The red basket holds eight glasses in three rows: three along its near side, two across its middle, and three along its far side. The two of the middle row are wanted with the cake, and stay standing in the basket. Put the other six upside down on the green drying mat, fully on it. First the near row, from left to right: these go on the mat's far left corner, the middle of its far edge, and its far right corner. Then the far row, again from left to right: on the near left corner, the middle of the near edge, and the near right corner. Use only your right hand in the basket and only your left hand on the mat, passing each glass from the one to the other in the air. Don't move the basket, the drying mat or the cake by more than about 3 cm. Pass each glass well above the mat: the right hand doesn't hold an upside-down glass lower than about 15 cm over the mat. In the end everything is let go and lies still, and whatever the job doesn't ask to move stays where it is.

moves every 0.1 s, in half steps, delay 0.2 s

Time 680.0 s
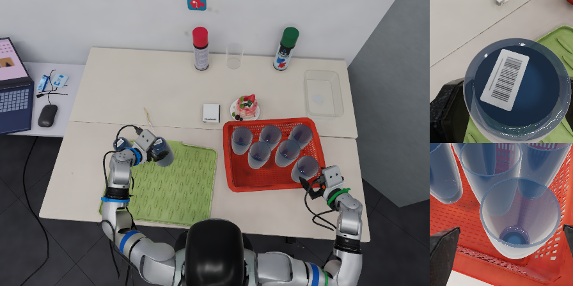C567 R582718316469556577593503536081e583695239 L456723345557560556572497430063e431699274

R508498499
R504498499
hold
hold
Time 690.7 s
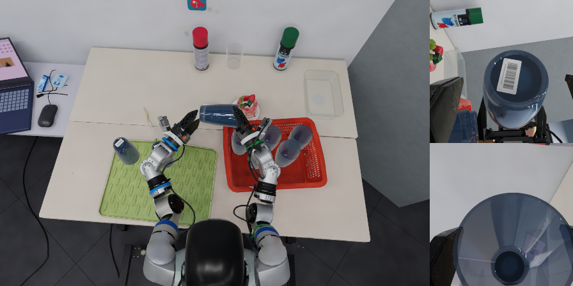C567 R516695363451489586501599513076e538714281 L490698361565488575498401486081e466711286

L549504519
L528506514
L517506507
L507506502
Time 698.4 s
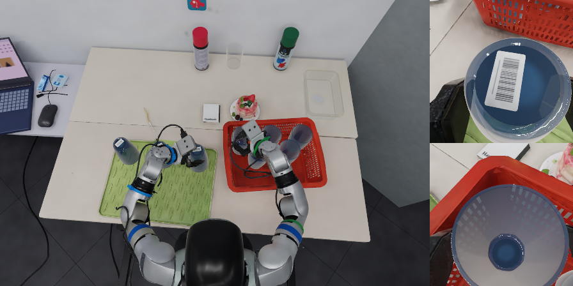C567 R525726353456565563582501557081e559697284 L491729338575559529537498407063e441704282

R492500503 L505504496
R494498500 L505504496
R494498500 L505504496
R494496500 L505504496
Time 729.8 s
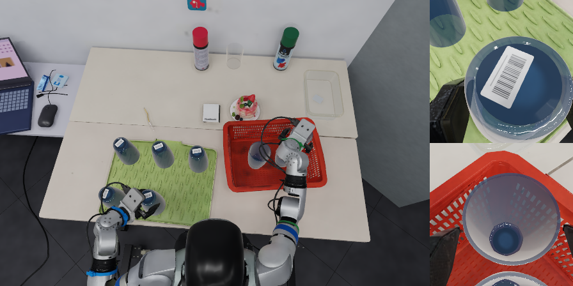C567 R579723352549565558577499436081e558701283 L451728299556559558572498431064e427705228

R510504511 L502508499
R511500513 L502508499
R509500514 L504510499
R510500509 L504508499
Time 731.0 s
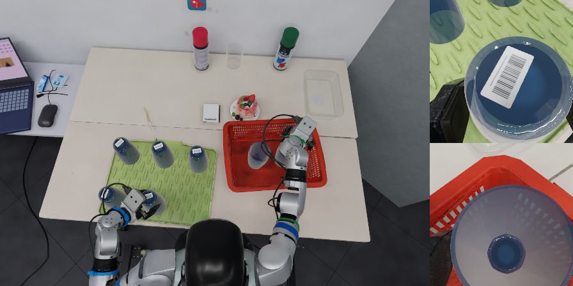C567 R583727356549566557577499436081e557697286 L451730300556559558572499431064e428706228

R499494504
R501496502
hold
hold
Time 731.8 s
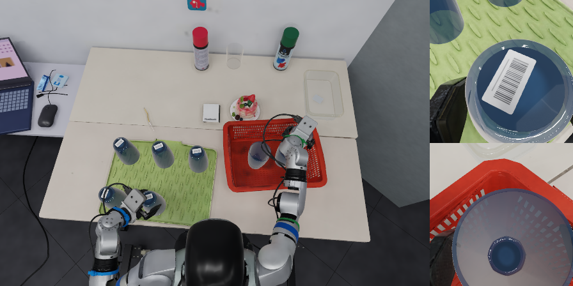C567 R583726356549565558577499436076e557697286 L451731299556559557572498431073e428706228

R498498501500500500485
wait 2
R501476502503498501490 L495480498499500496500
R501452502 L492462496497500492500
R504418501508494512490 L508446516495498479500
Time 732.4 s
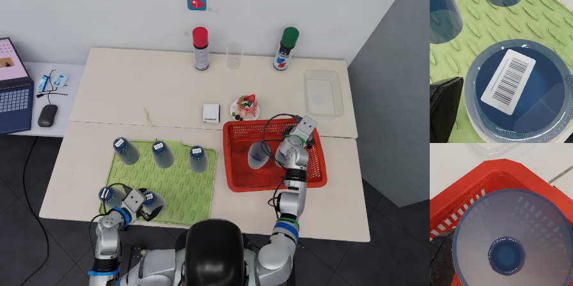C567 R583726356549565558577499436076e558696286 L451730299556559557572498431081e428706228

R509400501512492523490 L524438538493496468500
R506398500517488532490 L534442552488496460500
R491414503517482537490 L537452553483496457500
R480440503517480538490 L540464554481496458500
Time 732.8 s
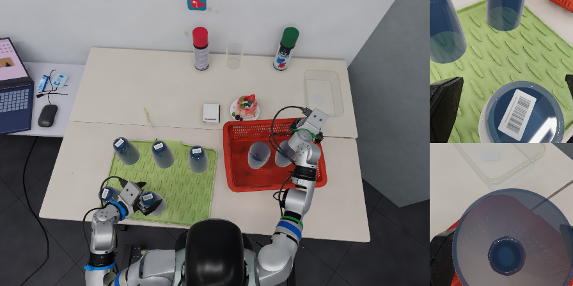C567 R585710357544563563578507438076e560689286 L453720304563553557572490431081e426705235

R472454503517480538490 L540468554481496458500
R473480503512486528490 L526484533486498471500
R461484505512486528490 L525488536484498472500
R452484508515484533490 L529482547487498468500
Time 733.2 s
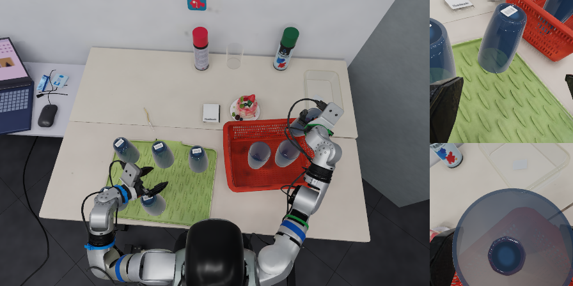C567 R583698357525563574580529448076e563681285 L459712315572540556569469434081e425706249

R438484511519480538490 L536472564486498460500
R430488511520478540490 L535480564482496460500
R424492513520478540490 L533482565482496460500
R422488514522478541490 L533484565482496460500
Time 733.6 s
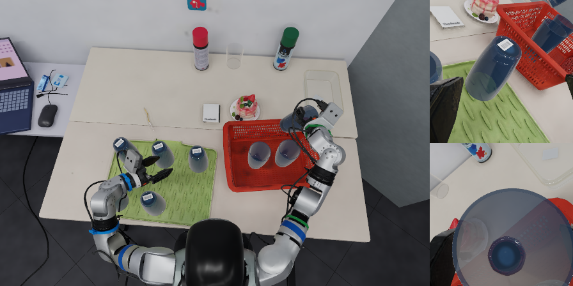C567 R576695359508559580577547457076e564683285 L464707324578529556562452438081e428707260

R421488516520480542490 L531482566483496462500
R422486518521482544490 L531480566483496463500e529488554
R419486521521482544490 L533482561481496464500e529486549
R422488520520482542490 L535476560483494463500
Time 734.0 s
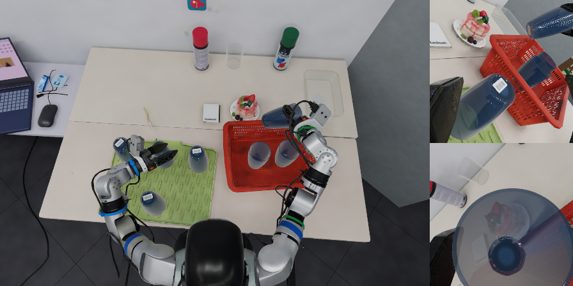C567 R562695361486550585569567472076e562689285 L469704336580515557551433446081e434708271

R420488519519482542490 L538472557483494462500
R417490516519482544490 L540468554483494463500
R413490513519482544490 L541464552483494463500
R418484509519484544490 L540460550483494463500
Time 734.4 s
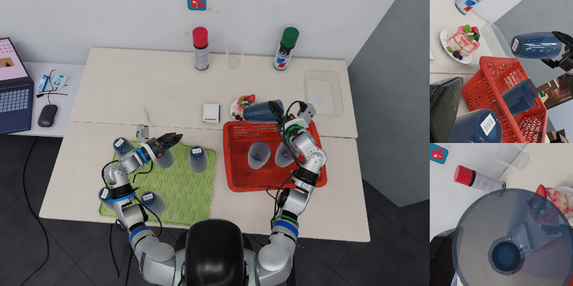C567 R548694365467536587553583486076e557694287 L474701347580505560537418457081e440706279

R419480504519484544490 L543462547481494464500
R418484501519484542490 L544462542482494466500
R445486500514488529490 L532468525490496476500
R453484499511490526490 L528468520494496481500
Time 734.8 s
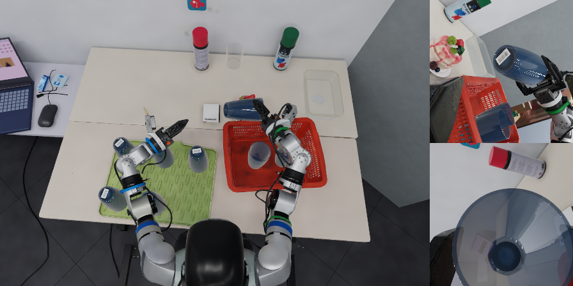C567 R533693366452518586532595498076e551700287 L481698356576497565521407471081e447704285

R456486496510492524490 L530468519494496483500
R449492494509490527490 L536468517494498481500
R460490495510492522490 L530468515497500484500
R471486495508494518490 L525468511498500488500
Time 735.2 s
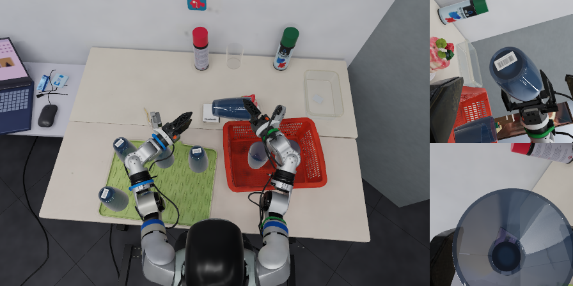C567 R524692366446506584519598505076e547703287 L484696360573494568511403480081e452705287

R473490494506494517490 L524472509499500492500
R475494494505494515490 L525472506501502491500
R477492495505494513490 L521468506504502492500
R479492494505494513490 L523470505504502492500
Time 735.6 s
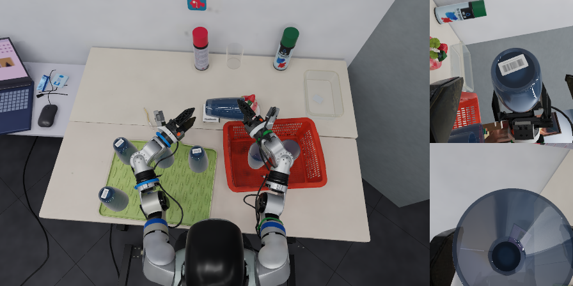C567 R520691366444498583510599509076e544705287 L487696362570493571504401486081e455705288

R477492495505494513490 L525472504502502495500
R477494495504496511490 L524472502502502495500
R484498497503496508490 L520470502505502496500
R490500495502498506490 L518468498508504497500
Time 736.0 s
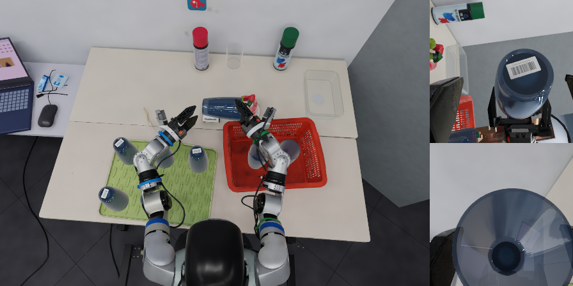C567 R517690365442493581505599512076e543705286 L488696364569492572500401488081e457705289

R492498496 L514470497508504499500
R494498496 L516472497509504501500
R492498496 L516472497509504501500
R492498496 L514478497507504502500
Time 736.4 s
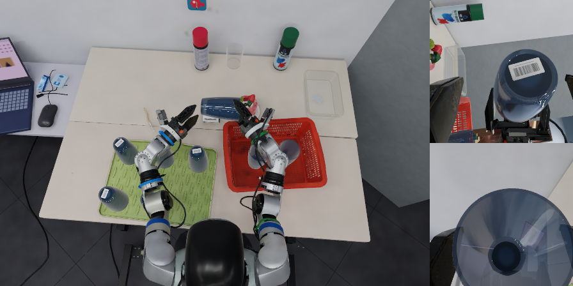C567 R516690365443492581503599512076e542706286 L488695364568491572499401489081e458705289

R495498498 L509488497
R497498499 L506494498
hold
hold
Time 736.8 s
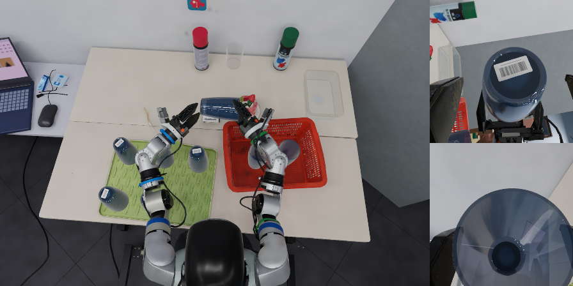C567 R516690365442491581502599513076e542706286 L490692364569489571499401485081e458704289

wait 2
L527494510
L554490517
L560498522
L545506521
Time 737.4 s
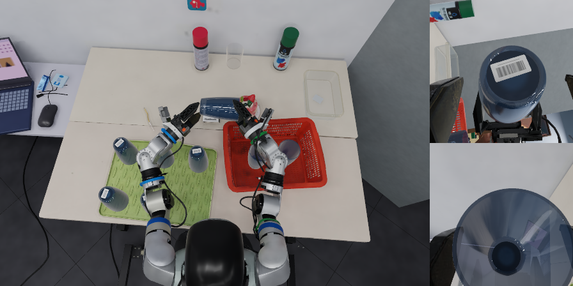C567 R515690365442491581501599513076e542706286 L493690364570487570498401484081e459704290

L525510512
L513508508
L506506504
L501506504
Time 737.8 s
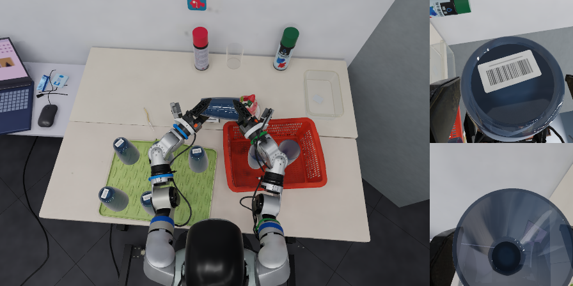C567 R516690365442491581501599513076e542706286 L500689367570488571498401485081e463702291

L501506502498500501467
L501504502498500501467
L501504502499500503479
L500502500499500503485
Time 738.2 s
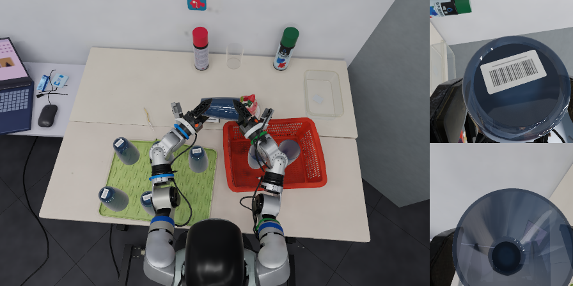C567 R516689365442490581501599513076e542706286 L501690367570488571498401485067e464702291

L500502500499500503485
L498502501501500502485
R497502499499498498514
R497502499499498498507
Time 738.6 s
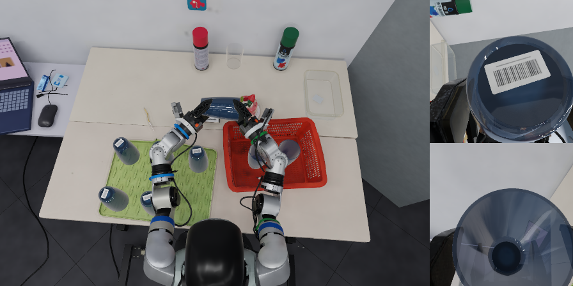C567 R516689365442490581501599513076e542706286 L501690367570488571498401485064e464701292

R498502501500500500505
hold
hold
hold
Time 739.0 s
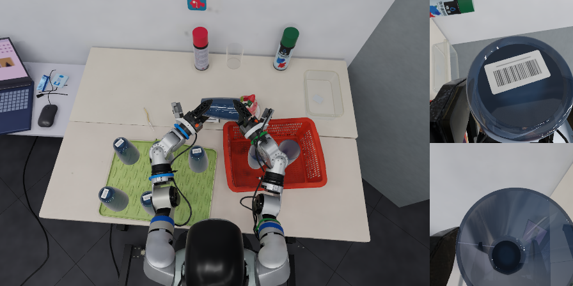C567 R516690365442490581501599513081e542706286 L501691367570489571499401485064e463701292

R516500499499500498500 L487500487506506504490
R533500497 L475502475513512513490
R549502494499500485500 L473508458520518521490
R552502491499498477500 L486512446525522525490
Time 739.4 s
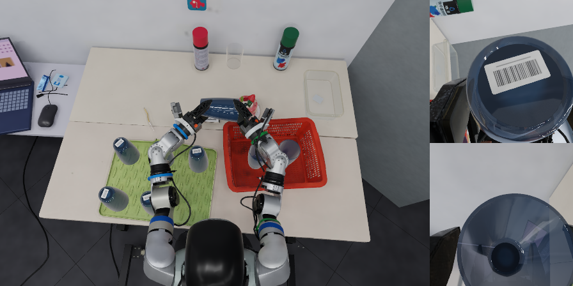C567 R517690365442491581502599513081e543706286 L500690366571489569501401483064e462701291

R544506487496496470500 L494508439528524526490
R540508486495496466500 L494502439531524528490
R537508485495498466500 L494502439531524528490
R540508486497500465500 L494506439529524528490
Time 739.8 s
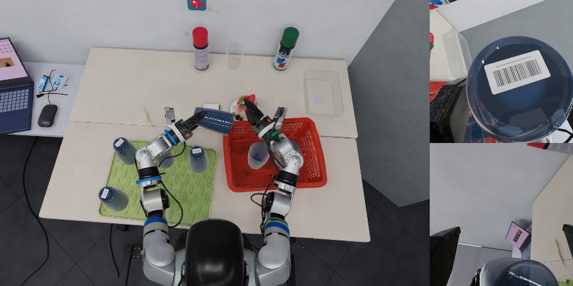C567 R526690364441500581517598513081e550703286 L496693358580492559513406469064e455703289

R540508486497500465500 L493510437529524528490
R539508485496498463500 L495512434529524528490
R537508485495500468500 L493512435529524530490
R535512486493500473500 L493512435529522530490
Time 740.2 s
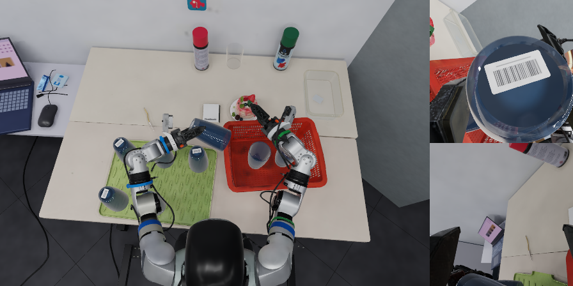C567 R533690361442513581537592512081e556699286 L494695347589499546524416452064e449704286

R520508491495500485500 L492514433527522529490
R511504496497500492500 L494518432527522529490
R504506499 L492518433527520529490
R504504499 L492520433527520529490
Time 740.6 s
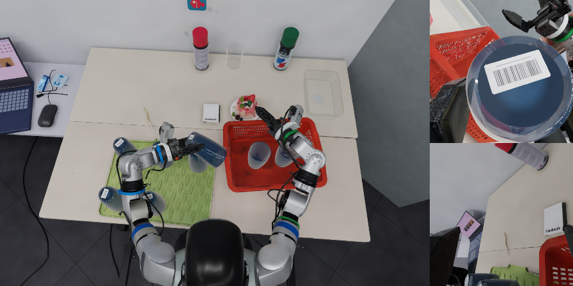C567 R538691359444523580550586510081e559695286 L492698335594510534531430436064e442705282

R506502500 L490522434527518529490
R506502500 L489524436529518530490
R506500500 L489528438527518531490e462492456
L490530440527518531490
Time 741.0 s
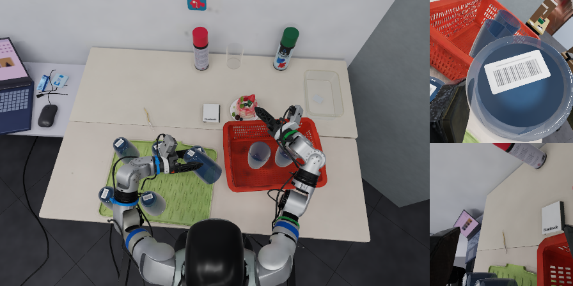C567 R538691359444524580551585510081e559695286 L491704322594525523533446422064e435705276

L490532440527518529490
L490536440529516528490
L488536445529514530490
L488530451529514530490
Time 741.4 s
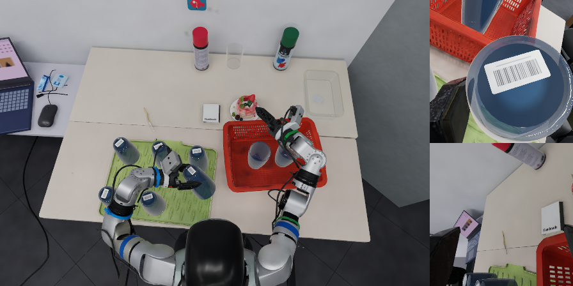C567 R538691359445524580551586510081e559695286 L490711310590541515531464412064e429703268

L489514474524508519490
L489514480520506516490
L489514485518506515490
L486518484517504518490
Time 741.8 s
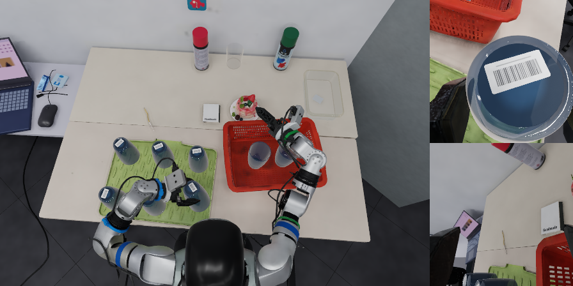C567 R538691359445524580551586509081e559695285 L489717300584553511526480405064e426702262

L488514489515502514490
L490508497511498507490
L491504503513498506490
L489504504511498507490
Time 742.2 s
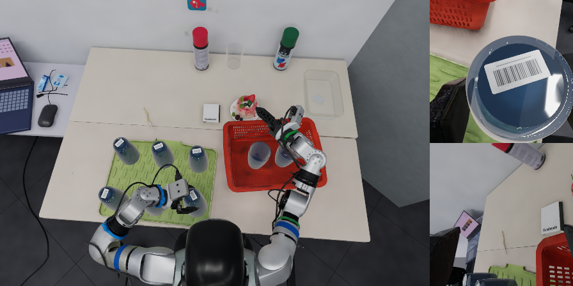C567 R538691359445524580551586510081e559695285 L488721295580560510521488403064e424701259

L488506502511498509490
L488506502509498508490
L489506499509498508490
L488506502511498507490
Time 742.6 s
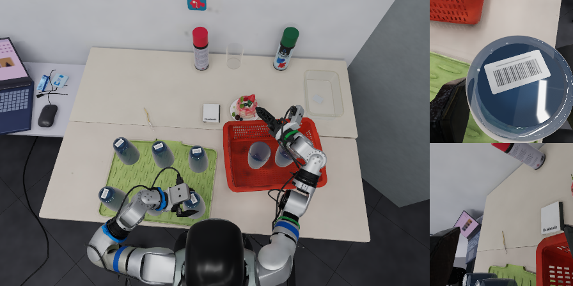C567 R538691359445524580551586510081e559695285 L488722293577563510519492402064e423700257

L489504506508496506490e493486485
L491500511507494502490e495486491
L494498513504494501490
L497498510
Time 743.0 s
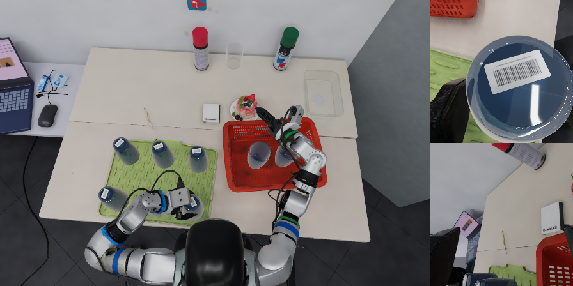C567 R538691359445524580551586510081e559695285 L487724292575566511517497402064e423699255

L493498511
L493498511502494499490
L493498511
L496498508
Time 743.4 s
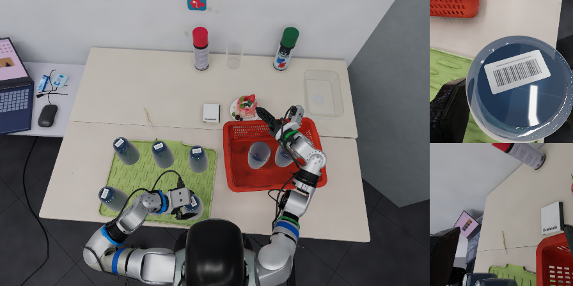C567 R538691359445524580551586510081e559695285 L487724292575566512518497402064e422698255

L498498505
hold
hold
hold
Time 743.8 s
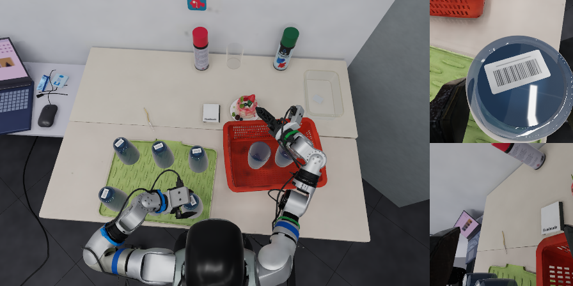C567 R538691359445524580551586510081e559695285 L486723293575565513519498402064e422698255

hold
L497512499
L497522499
L499526498
L502522499
L503518497
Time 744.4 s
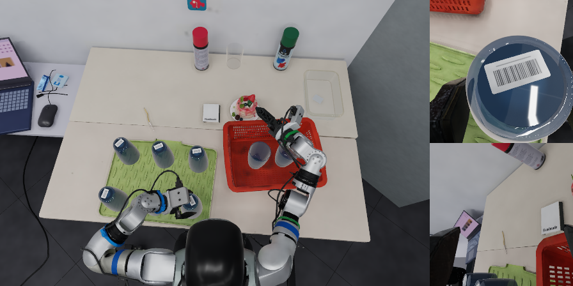C567 R538691359445524580551586510081e559695285 L486725293574565514520498402064e422698254

L503516497
L503518497
L503516497
L503514497e497494497
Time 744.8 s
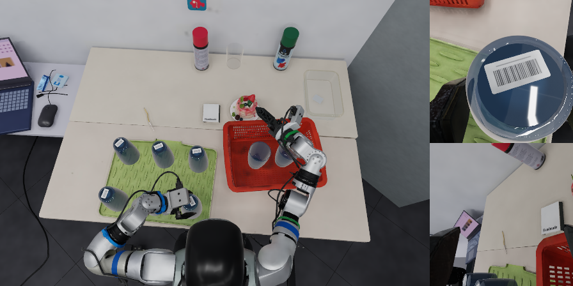C567 R538691359445524580551586510081e559695285 L485729293574565514520498402064e422699253

L503510497e497492499
L503506497
L505504496
L502504495
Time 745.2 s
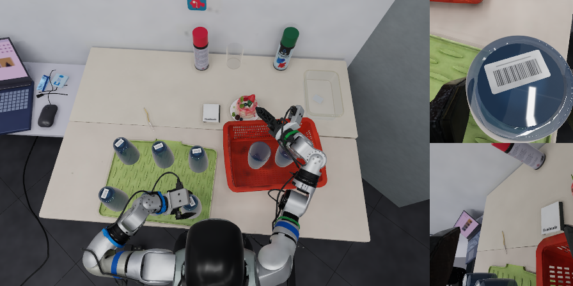C567 R538691359445524580551586510081e559695285 L485731294574566514520499402064e422699252

L502504495
L502504495
L502504495
L502504495
L502504495
L502504495497500499518
L502504495497500499518
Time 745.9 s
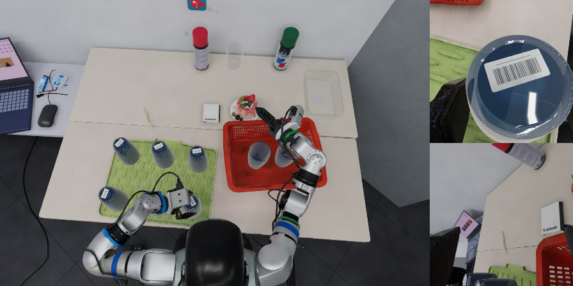C567 R538691359445524580551586510081e559695285 L486730294575565515520499402064e422699252

L502502495497502499514
hold
hold
hold
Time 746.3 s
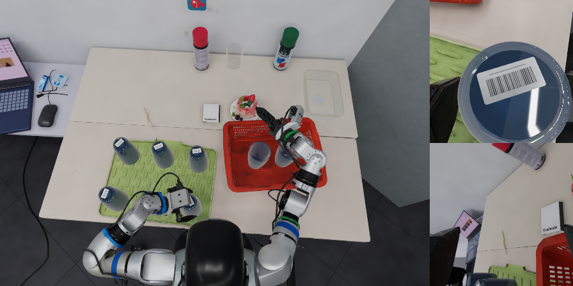C567 R538691359445524580551586510081e559695285 L486731293575565514520498402081e422699252

hold
L492484501
L483468499
L498446507503500497500
L520434516504500494500
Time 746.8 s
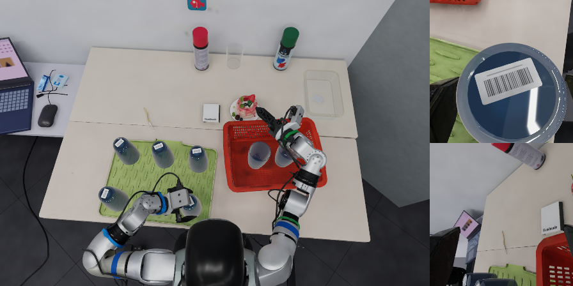C567 R538691359445524580551586510081e559695285 L485730293575565513519498402081e422699252

L505430520501502491500
L471438520497500491500
L459456522495498491500
L471466527502498493500
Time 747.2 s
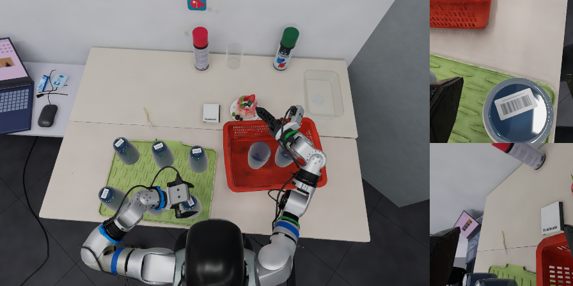C567 R538691359445524580551586510081e559695285 L486719295577562513517500402081e422695256

L482480521
L483486518
L484490516502496499500
L484490516
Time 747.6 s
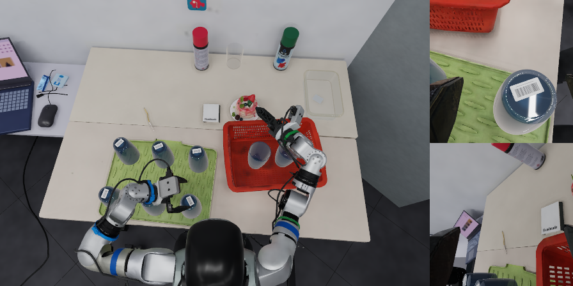C567 R538691359445524580551586510081e559695285 L482714298580559512517497402081e421693255

L484490516
L486490515
L491494510
L493498504
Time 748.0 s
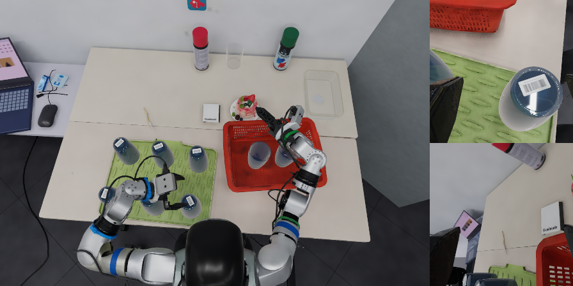C567 R538691359445524580551586510081e559695285 L480712300580558513518497402081e421692255

L495498504
L495498504
L495498504
L497498503
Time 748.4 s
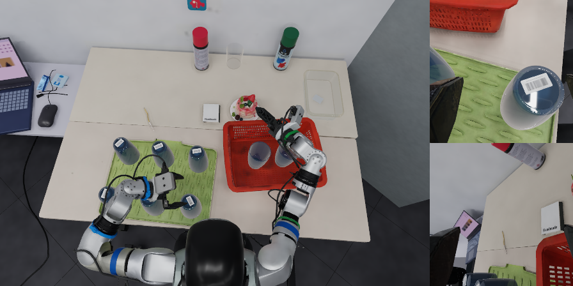C567 R538691359445524580551586510081e559695285 L479712300580558513518497402081e421692255

L497498503
hold
hold
hold
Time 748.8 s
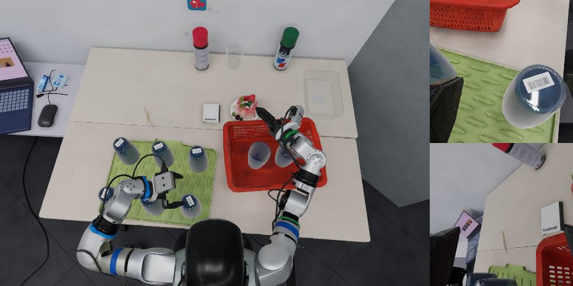C567 R538691359445524580551586510081e559695285 L479712301580558514519497402081e421692255

hold
hold
hold
hold
